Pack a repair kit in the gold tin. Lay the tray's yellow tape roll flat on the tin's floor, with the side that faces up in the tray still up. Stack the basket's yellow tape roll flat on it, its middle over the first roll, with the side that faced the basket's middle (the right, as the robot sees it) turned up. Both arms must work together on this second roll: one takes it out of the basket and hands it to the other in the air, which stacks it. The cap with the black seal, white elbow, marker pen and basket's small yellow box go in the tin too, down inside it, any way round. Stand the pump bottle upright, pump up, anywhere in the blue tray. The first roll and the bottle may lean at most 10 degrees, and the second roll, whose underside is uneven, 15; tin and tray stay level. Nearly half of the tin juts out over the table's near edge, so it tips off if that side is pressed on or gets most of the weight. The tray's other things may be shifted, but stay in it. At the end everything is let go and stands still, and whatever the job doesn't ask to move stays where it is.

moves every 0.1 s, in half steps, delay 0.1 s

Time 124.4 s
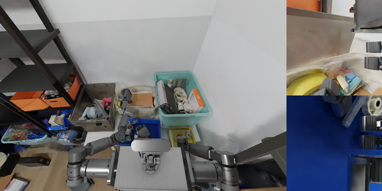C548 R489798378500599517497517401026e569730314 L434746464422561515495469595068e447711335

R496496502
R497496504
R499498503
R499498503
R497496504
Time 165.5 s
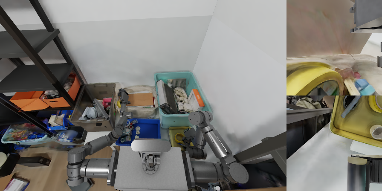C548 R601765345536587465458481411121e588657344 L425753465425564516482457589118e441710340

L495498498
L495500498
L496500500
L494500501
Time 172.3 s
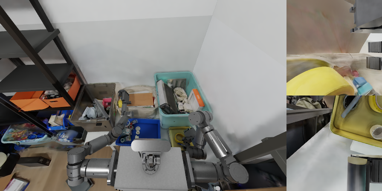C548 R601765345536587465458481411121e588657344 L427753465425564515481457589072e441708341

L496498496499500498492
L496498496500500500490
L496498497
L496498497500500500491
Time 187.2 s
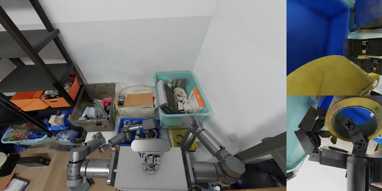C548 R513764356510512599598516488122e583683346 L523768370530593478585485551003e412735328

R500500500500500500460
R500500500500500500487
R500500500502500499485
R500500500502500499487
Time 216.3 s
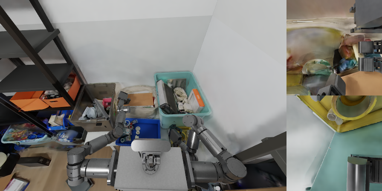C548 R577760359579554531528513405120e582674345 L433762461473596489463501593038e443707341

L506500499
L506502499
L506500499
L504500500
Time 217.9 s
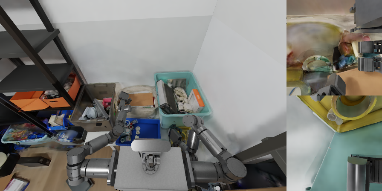C548 R577760359579554531528513405120e582674345 L436762460472595489463500593038e445702342

L500500500
hold
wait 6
L502500499
L504502498
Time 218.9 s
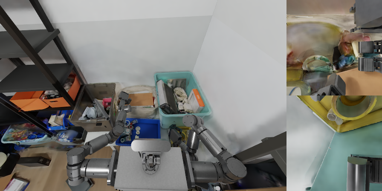C548 R577760359579554531528513405120e582674345 L436762460473596489463501593038e445702342

L506502499
L506500499
L506498499
L506500499
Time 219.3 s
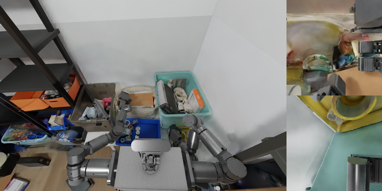C548 R577760359579554531528513405120e582674345 L436762460473595489463500593038e445701342

L506500499
L504498500
L503500501
hold
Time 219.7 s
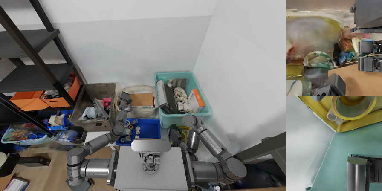C548 R577760359579554531528513405120e582674345 L438763460473596488463501593039e445701342

hold
hold
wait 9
L500486504503504505500
L499470512505506511500
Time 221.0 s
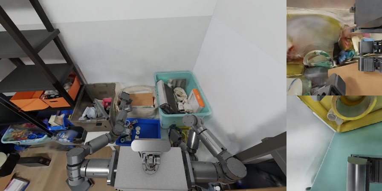C548 R577760359579554531528513405120e582674345 L438763460473596488463501593039e445700342

L492478515508512521500
L486492516511516526500
L484502508505510520500
L487500509506510517494
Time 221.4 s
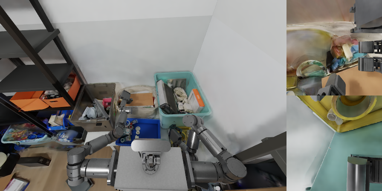C548 R577760359579554531528513405120e582674345 L438759463461592496471492595039e444707340

L487496513510512520494
L485500510508510521500
L488500508506510517500
L489498510506510517500
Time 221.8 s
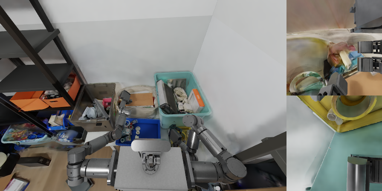C548 R577760359579554531528513405120e582674345 L435758465449586505481483597033e439713339

L487498509507510519500
L492498506505508511500
L490500507505506509495
L490500507505504509495
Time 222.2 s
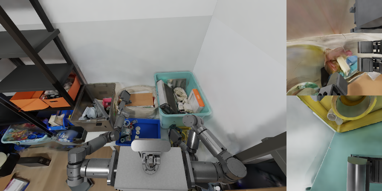C548 R577760359579554531528513405120e582674345 L433758467441580512489477597033e434717339

L492500506505504509500
L492500506504504507500
L494500505504504507500
L494500505504504507500
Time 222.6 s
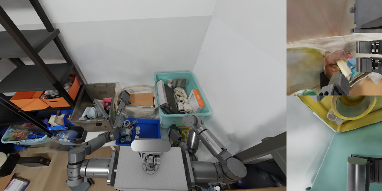C548 R577760359579554531528513405120e582674345 L431759468437576516493474596028e432718340

L496500504503504505500
L496500502
L495502503
L495502503
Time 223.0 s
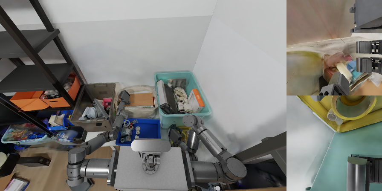C548 R577760359579554531528513405120e582674345 L430759468435574519496472596028e431718341

L496502502
L496502502
hold
L496500502
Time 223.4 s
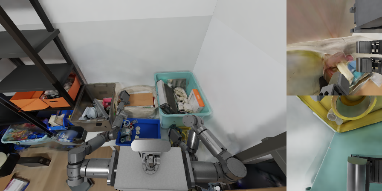C548 R577760359579554531528513405120e582674345 L429759469435574519496472596028e430717341

L496502502
L496502502
L496500502
L496500502
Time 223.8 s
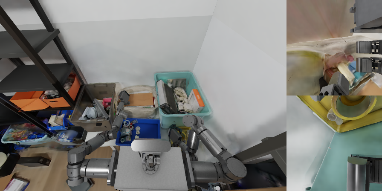C548 R577760359579554531528513405120e582674345 L428760469435574519496472596028e430717342

L496502502
L496502502
hold
hold
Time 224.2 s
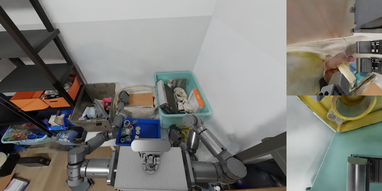C548 R577760359579554531528513405120e582674345 L428760469435574519496472596028e429716342

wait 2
L498502501500500500496
L498506501
L499506503
L497504504
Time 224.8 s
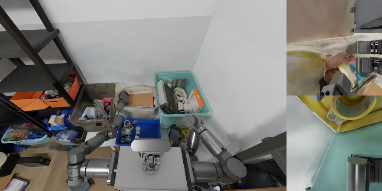C548 R577760359579554531528513405120e582674345 L427761470435574519496472596024e429716343

L497504504
L498504501
L500502500
L498504501
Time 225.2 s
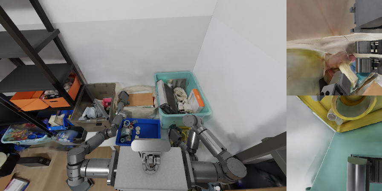C548 R577760359579554531528513405120e582674345 L427762470435574519496472596024e428713345

L498506501
L499502503501502497500
L501504502
L498504501
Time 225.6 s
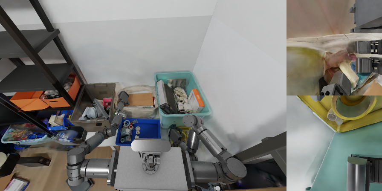C548 R577760359579554531528513405120e582674345 L427763470436574519497472596024e427712345

L498504501499500498500
L500504500
L500504500501500497500
L500504500
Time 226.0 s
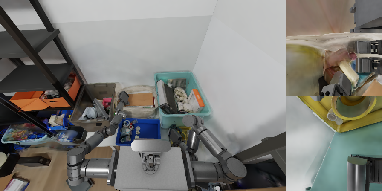C548 R577760359579554531528513405120e582674345 L427763470436575519497472596024e427711347

hold
hold
hold
hold
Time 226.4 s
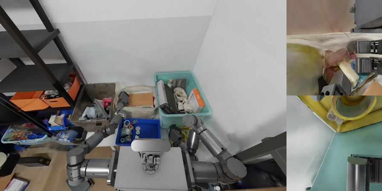C548 R577760359579554531528513405120e582674345 L427763471437575520497472596024e426710347

L500502500
L500506500
L500506500
hold
L500502500500500500495
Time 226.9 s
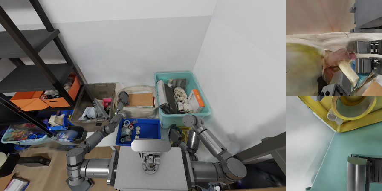C548 R577760359579554531528513405120e582674345 L427763471437575520497471596024e425708349

L500502500500500500495
hold
hold
hold
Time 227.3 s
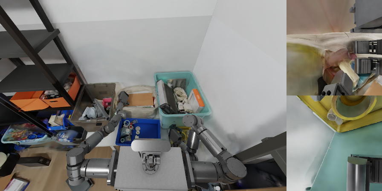C548 R577760359579554531528513405120e582674345 L426764471437575520497471596018e425707349

hold
hold
hold
hold
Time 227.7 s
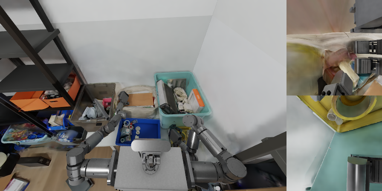C548 R577760359579554531528513405120e582674345 L426764471437575520497471596018e425707349

hold
hold
hold
hold
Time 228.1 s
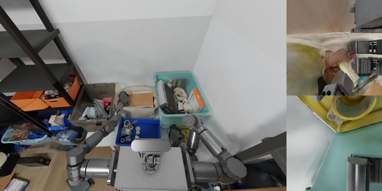C548 R577760359579554531528513405120e582674345 L426764471437575520497471596018e425707349

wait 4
L500500500500500500493
L500500500500502500493
hold
hold
hold
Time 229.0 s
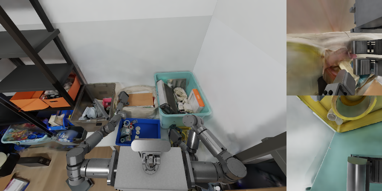C548 R577760359579554531528513405120e582674345 L427764471437575521497471596010e425707349

hold
hold
hold
hold
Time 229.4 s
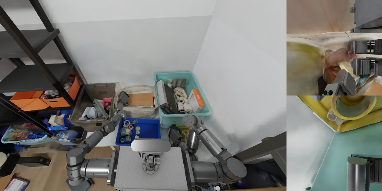C548 R577760359579554531528513405120e582674345 L426764471437575521497471596010e424707349

hold
hold
hold
hold
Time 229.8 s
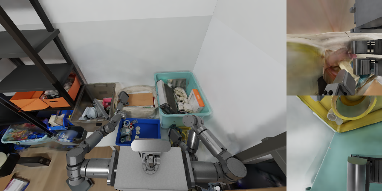C548 R577760359579554531528513405120e582674345 L426764471437575521497471596010e424707349

L506494499500498500505
L511486499499498498505
L511490499500500496513
L503494501501500493512
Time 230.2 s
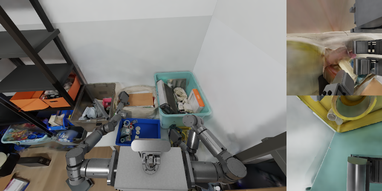C548 R577760359579554531528513405120e582674345 L428763470438576520497472596016e424705350

L503498501501498493506
L504498500499498494500
L504498500499500494500
L505496502501500493500
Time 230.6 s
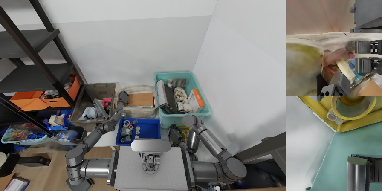C548 R577760359579554531528513405120e582674345 L429763470441579519494473596024e423703351

L504496503
L498500501
L496502500
L496502500
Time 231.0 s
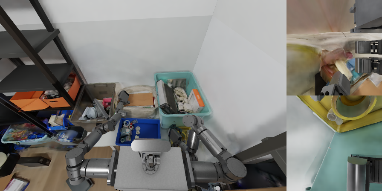C548 R577760359579554531528513405120e582674345 L429762471443580519493472596024e423703351

L496502502
L496500502
L496502500
hold
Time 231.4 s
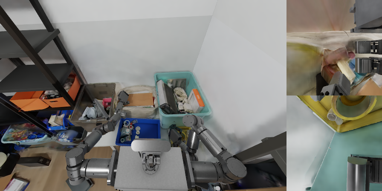C548 R577760359579554531528513405120e582674345 L428763471443580519493472596024e423704350

hold
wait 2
L500502500
L500504500501500497500
L500504500
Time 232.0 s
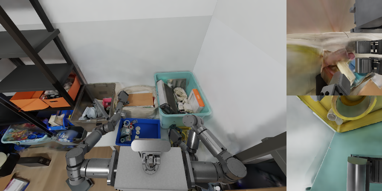C548 R577760359579554531528513405120e582674345 L427763471443580520493472596024e423705350

L498504501499502498500
L498504501
L497504499501502497500
L497506499
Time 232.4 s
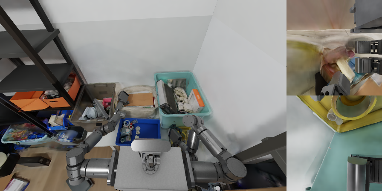C548 R577760359579554531528513405120e582674345 L428763471445581520494472596025e423706350

L497506499
L499504498
hold
hold
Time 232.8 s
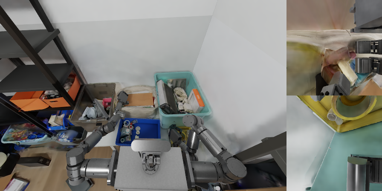C548 R577760359579554531528513405120e582674345 L427764471446581521494471596025e423707350

hold
hold
L498502501499500498493
L498502501500500500493
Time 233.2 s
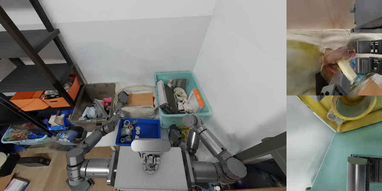C548 R577760359579554531528513405120e582674345 L427764471446582521494472596024e423707350

L500502500500500500495
L500502500
hold
hold
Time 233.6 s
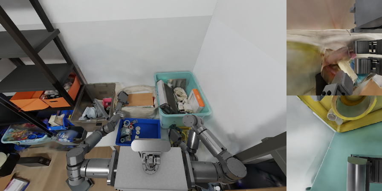C548 R577760359579554531528513405120e582674345 L427764471446582521494472596017e423707350

hold
hold
hold
hold
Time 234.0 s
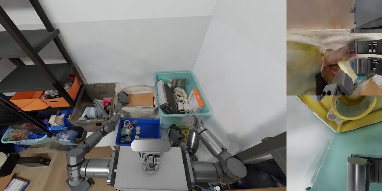C548 R577760359579554531528513405120e582674345 L427764471446582521494472596017e423708350

L502500499
L504500498
L504502500
hold
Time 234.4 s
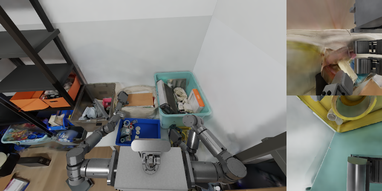C548 R577760359579554531528513405120e582674345 L427764471446582521494471596017e423708349

L504502498
L505502497
L506500499
L504502500
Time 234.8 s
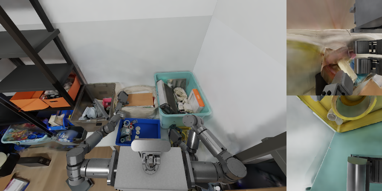C548 R577760359579554531528513405120e582674345 L427764471446581521494471596017e424708349

L504502498
L506502499
L506502499
L504502498
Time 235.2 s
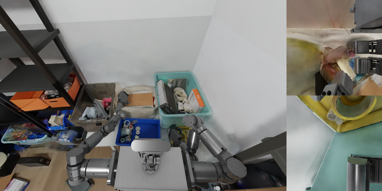C548 R577760359579554531528513405120e582674345 L428764471446581521494471596017e424707349

hold
hold
hold
hold
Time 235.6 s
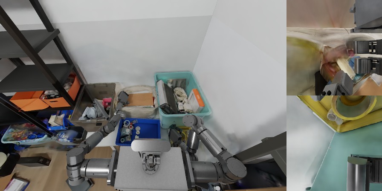C548 R577760359579554531528513405120e582674345 L428764471446581521494471596017e424708349

hold
hold
L501504497
L500504496
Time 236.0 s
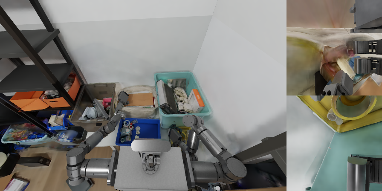C548 R577760359579554531528513405120e582674345 L428764471446581521494471596017e424708349

L500502496
L501502493
L500504491
L499506494
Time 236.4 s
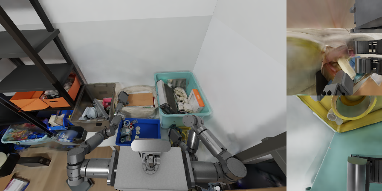C548 R577760359579554531528513405120e582674345 L428764470447582521493471595018e426714345

L500504496
L502504495
L501506493
L502504495
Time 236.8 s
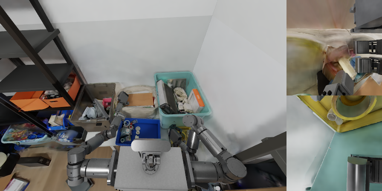C548 R577760359579554531528513405120e582674345 L428763469446581522494470595018e427717343

L501504497
L501504497
L501504497
L501504497
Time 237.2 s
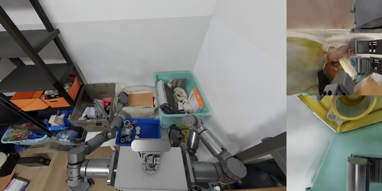C548 R577760359579554531528513405120e582674345 L428763469446581522494470595018e427718342

L502504499
L502504499
hold
L501504497
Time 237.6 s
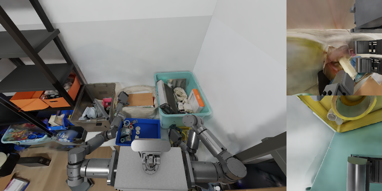C548 R577760359579554531528513405120e582674345 L428763469446581522494470595018e427718342

L501504497
L501504497
L502504499
L502504499
